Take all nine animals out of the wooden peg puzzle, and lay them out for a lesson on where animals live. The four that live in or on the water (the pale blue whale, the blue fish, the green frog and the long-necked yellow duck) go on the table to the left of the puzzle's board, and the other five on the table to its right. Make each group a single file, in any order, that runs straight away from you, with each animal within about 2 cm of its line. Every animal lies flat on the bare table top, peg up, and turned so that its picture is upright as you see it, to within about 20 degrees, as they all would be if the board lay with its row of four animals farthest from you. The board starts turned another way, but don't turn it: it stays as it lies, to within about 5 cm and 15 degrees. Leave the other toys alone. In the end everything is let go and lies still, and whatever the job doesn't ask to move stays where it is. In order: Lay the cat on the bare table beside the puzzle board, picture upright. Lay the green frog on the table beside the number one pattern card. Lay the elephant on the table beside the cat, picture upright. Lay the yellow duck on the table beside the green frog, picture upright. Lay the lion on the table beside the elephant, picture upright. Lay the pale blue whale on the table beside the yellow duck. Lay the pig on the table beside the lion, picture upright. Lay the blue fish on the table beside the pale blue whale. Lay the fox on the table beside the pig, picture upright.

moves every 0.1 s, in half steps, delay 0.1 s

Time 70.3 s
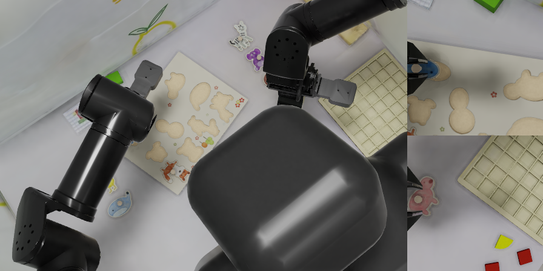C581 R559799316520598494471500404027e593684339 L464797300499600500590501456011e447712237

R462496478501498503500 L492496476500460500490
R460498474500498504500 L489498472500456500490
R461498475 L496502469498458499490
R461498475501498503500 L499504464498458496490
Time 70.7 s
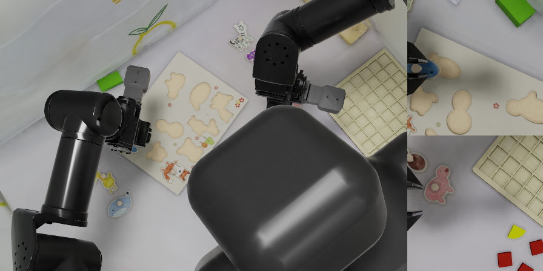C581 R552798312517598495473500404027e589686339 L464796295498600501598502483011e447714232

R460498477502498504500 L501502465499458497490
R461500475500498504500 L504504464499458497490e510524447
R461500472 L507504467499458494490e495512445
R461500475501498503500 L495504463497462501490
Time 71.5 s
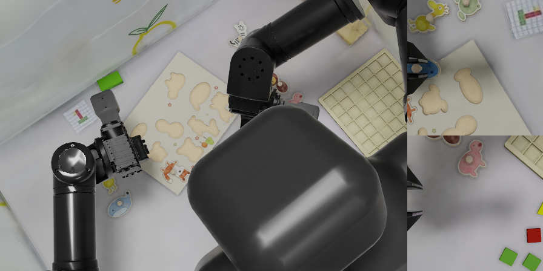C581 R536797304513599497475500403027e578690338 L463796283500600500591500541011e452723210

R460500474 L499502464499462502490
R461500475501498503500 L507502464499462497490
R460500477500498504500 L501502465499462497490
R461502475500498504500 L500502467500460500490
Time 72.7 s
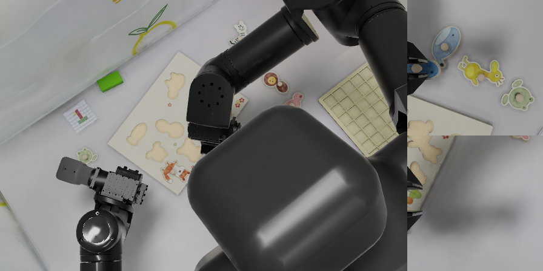C581 R512797291506600499480500402027e561696332 L462796264500600499528501596011e463724181

R460504474501498503500 L503506466500460500490
R461502475 L504508467501460498490
R461502475500498504500 L502508468501460498490
R461504475 L502510468500460500490
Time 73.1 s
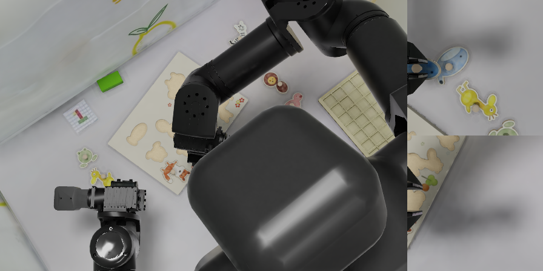C581 R505797287504600499482500402027e555698328 L462797259500600500503500600011e468724175

R463506476500500504500 L502510468500460500490
R461504475 L502512471499462497490e531498482
R465504477501498503500 L501512472499460497490e529498488
R466504478e481518474 L501512477500460500490
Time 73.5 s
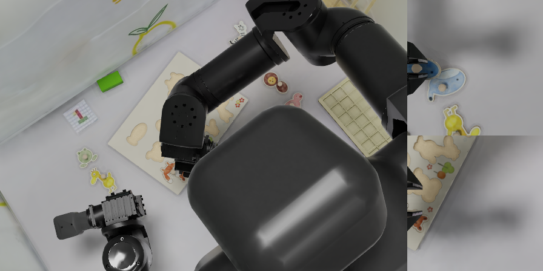C581 R497798283502600500482500402027e550699325 L462799253500600500474500597011e476724171

R472506480499498502500e486520474 L504514479500460500490
R477506480 L502514482500460500490
R477504483 L501516484500462500490
R488502490 L501510491500478500490e505502503
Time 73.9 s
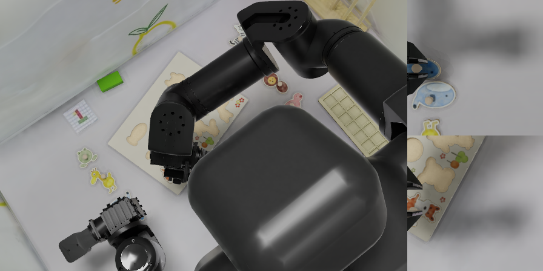C581 R491798280500600500484500401027e545702320 L461801249500600500445500584011e485725171

R490502489 L501510491498488499490e488500500
R490504489 L498508496500490500490
R489504488e496514483 L499510497500490500490
R490504489e499516483 L500510496500490500490
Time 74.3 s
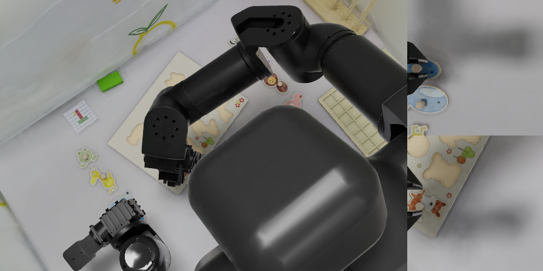C581 R488799279500600500484500401027e543702318 L461803248501600500437500577011e485725171

R490504486 L499510494500488500490e487500501
R489502488 L500510493500488500490e483500501
R493502493 L499506497
R496502495 L501504498
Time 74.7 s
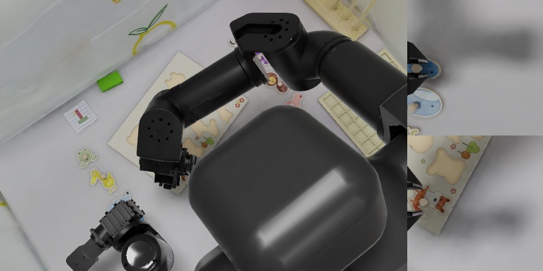C581 R486799277500600500484500401027e542704315 L462805247501600500431500573011e485725172

R500502496
R500502496
R500502496
hold
hold
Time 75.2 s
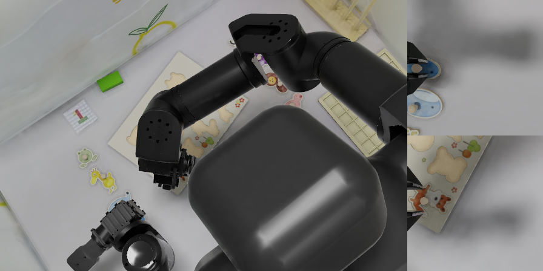C581 R486799277500600500484500401027e541704315 L462805247501600500431500573011e485725172

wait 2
R500516500 L500504500
R500534500 L500508500
R503538499 L500510500
R503532499 L501508503
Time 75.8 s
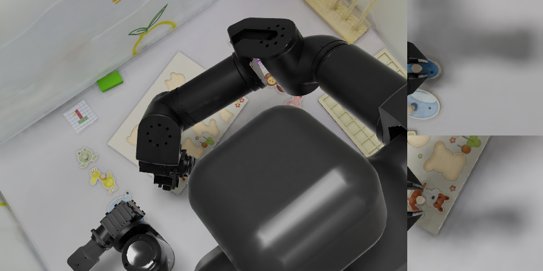C581 R485803277500600499484499401027e541705313 L461806247500600500431500572011e484725172

R502522501 L501504503e479500503
R502516501e506514487 L501504503e477500502
R500510500502500501472e506514490 L502502501499500502517
R500504496500502500472 L503502499497500501517
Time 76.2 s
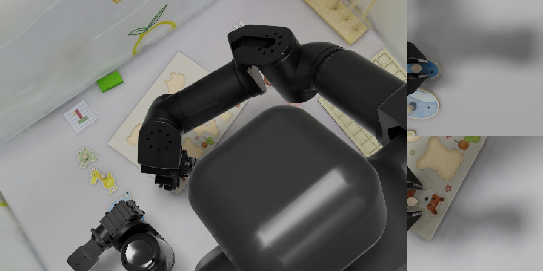C581 R486808277500600500484500401022e540707311 L461807247500600500431500572012e482725172

R500500500500500500483 L503502499498500499514
R500498500500500500489 L502498501500500500505
R500494500500500500489 L502494501e483496496
R500488500500500500489 L502488501e479496496
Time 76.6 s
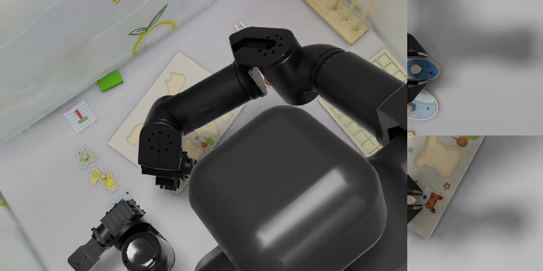C581 R486808277500600500484500401011e541707310 L461807247500600499430501572027e481725172

R499478502 L499478502
R498470503 L502470501
R498464503e514502511 L500464500
R498460503e517502511 L503462499
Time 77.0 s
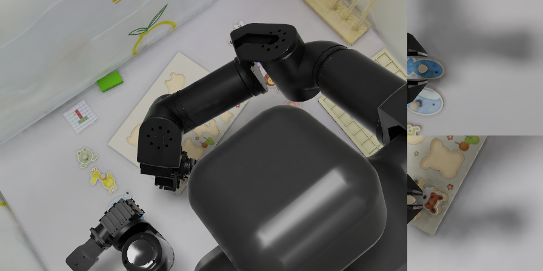C581 R486804276500600500484500401011e541707312 L461803247500600500430500572027e479724171

R499476497 L501478498
R500492500 L503494499
hold
hold
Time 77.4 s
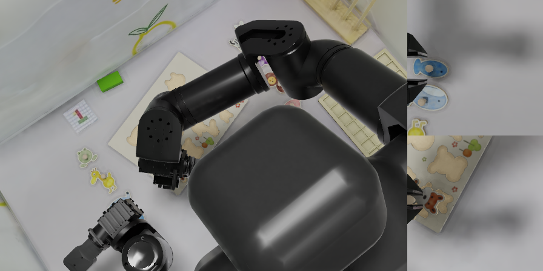C581 R486799277500600500484500401011e544707313 L461799247500600500431500572027e478724170

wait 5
R508500503500514500490
R517498504500528500490
R530500505497536501490
R535500505497538501490
R538500508498540499490 Le479496499
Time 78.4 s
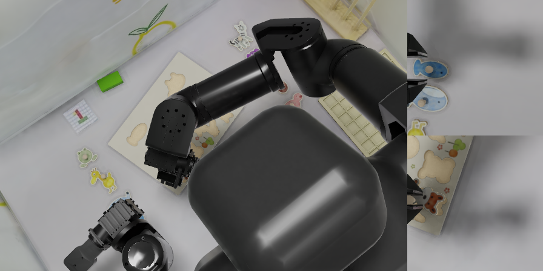C581 R489799278500600500464500407011e552711315 L461799247500600499431501572027e478724170

R537498505497540501490 Le475496498
R537498505499538502490 L496498502
R537500505500538500490
R537500505498540499490
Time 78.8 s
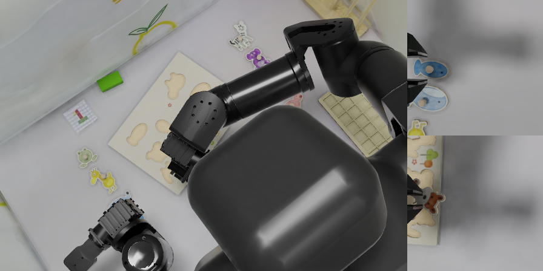C581 R497798281499600500439500421011e566715316 L461798247500600499431500572027e475723171

R536500507498540499490
R538500508500540500490 Le474494500
R537498505499540502490 Le473494502
R537500505497538501490
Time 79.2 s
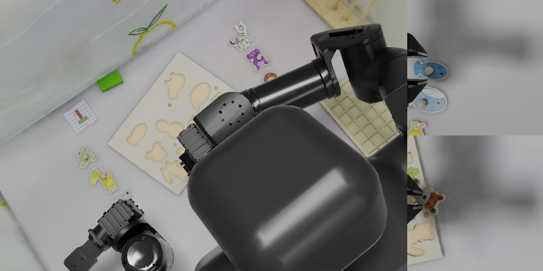C581 R504798283499600501419500442011e579718314 L461799247500600499430501572027e474723171

R538500508498538499490
R538500508500540500490
R537500505500540500490
R540500504498540499490 Le473494502
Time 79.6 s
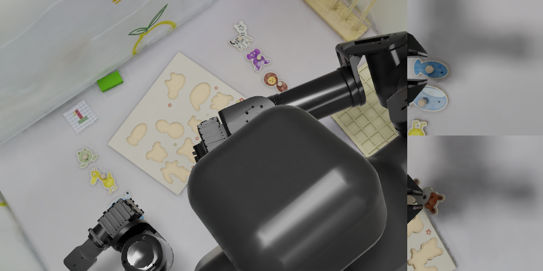C581 R511798285499600501405499467011e590719311 L461798247500600499431501572027e472723171

R539500506498540499490 Le472494503
R538500508500538500490
R536500507500538500490
R536502507500540500490
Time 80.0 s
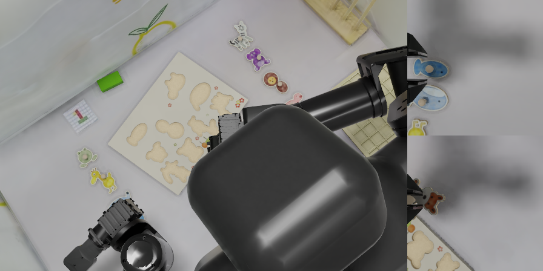C581 R518797287499600501400499496011e600720306 L461798247500600500431500572027e469722171

R536502507500540500490
R537500505497540501490 Le472494503
R539500506499540502490 Le471492505
R538502508500540500490
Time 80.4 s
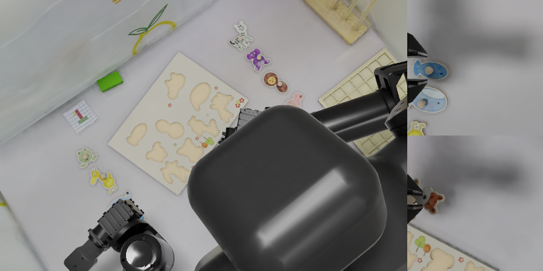C581 R526797289499600501403499525011e607720301 L461799247500600499430501572027e467722171

R537502505498538499490
R535502508500538500490
R537502509500540500490e529500459
R538502508500540500490e527500458 Le473492504
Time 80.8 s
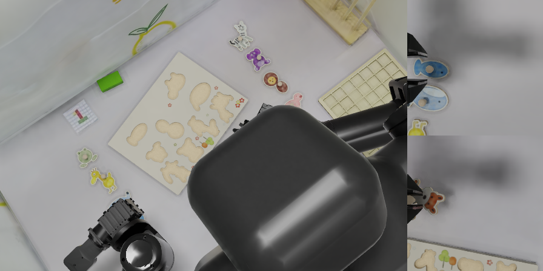C581 R533797291500600501414499551011e613719295 L461798247500600499431501572027e466722172

R536502507500540500490 Le471492505
R535502505500540500490
R533502507500540500490
R535502505499540502490
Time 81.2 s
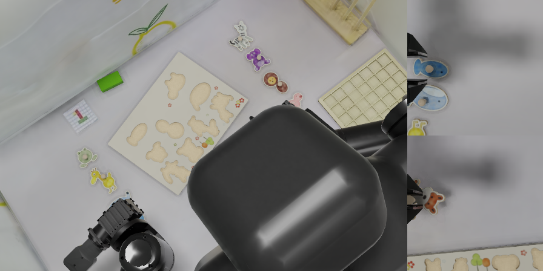C581 R541798294500600501433499574011e618719288 L461798247500600500431500572027e463721173

R535502505499540502490
R536502507498540499490 Le475492505
R533504507498540499490 Le475492505
R533504507500540500490
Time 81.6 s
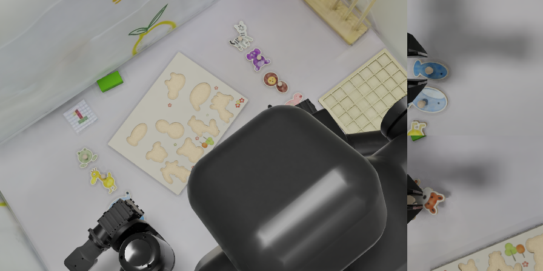C581 R548798296500600501457499590011e621719281 L461799247500600499430501572027e461720173

R536504507500540500490
R536504507500540500490e506500435
R535504508500540500490e501502427
R539508506498542499490 Le478492505
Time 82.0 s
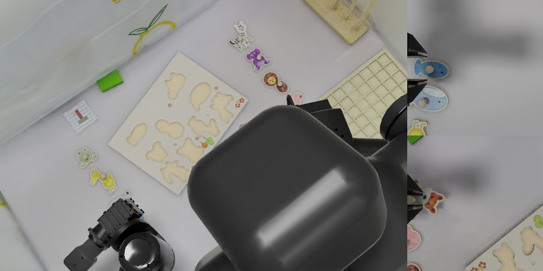C581 R554799298500600501483499599011e622719272 L461798247500600499431501572027e460720174

R540508509500542500490 Le477492507
R537508509500542500490
R536510507498542499490e478502427
R535512508500542500490e469504426
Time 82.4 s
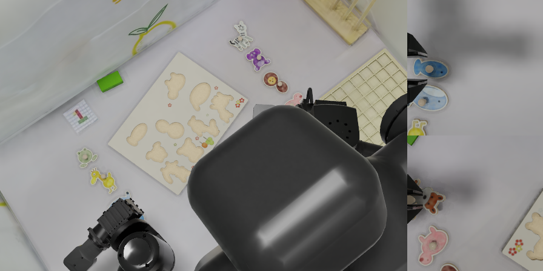C581 R562800300500600501513499599011e621719260 L461798247500600500431500572027e458719174

R539516506498542499490
R538516508498538499490 Le481494504
R533520507501534498490 Le480492506
R527522503501520498490
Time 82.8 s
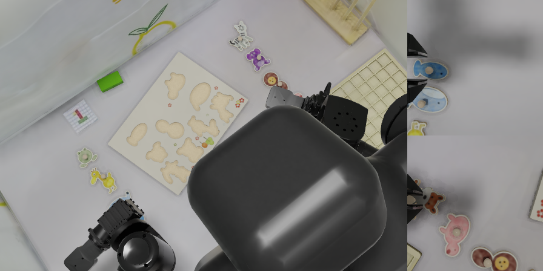C581 R568803302500600501540499592011e615719249 L461799247500600499430501572027e456719175

R518524502498506499490
R511520502
R504516500
R500510500
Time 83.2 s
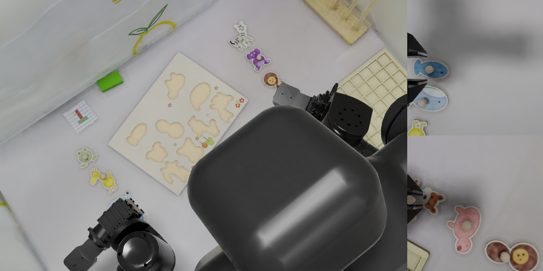C581 R572807302501600500544500590011e613720246 L461798247500600500431501572027e456719175

R500508500
R499504502 Le485494505
R497502501 Le485494505
R497502501502500501517e508500510
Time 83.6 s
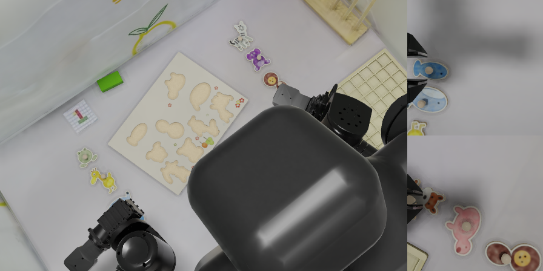C581 R572809302501600500544500590011e612720246 L461799247500600499430501572027e454718176

R500500500500500500517e510498511
R501488498500500500514
R497478501
R505456496 L507490504506492494500
